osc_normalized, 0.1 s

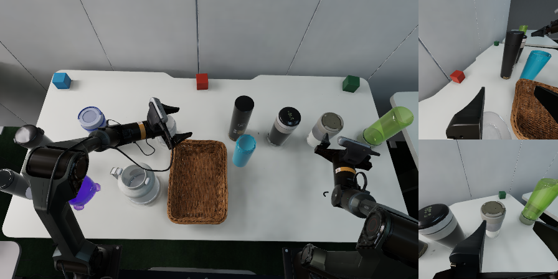R 350 -437 180, 89 -29 -37, -32 -95 -4, 95. L 422 79 161, 42 -84 -35, -90 -44 -3, 97. Camera 5 1 923, 42 -2 -91, 1 -100 2

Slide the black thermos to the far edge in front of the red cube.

[-0.007, 0.086, -0.020, -0.007, 0.015, 0.054, -0.94, 0.007, -0.066, 0.001, 0.001, 0.004, -0.023, -1.00]
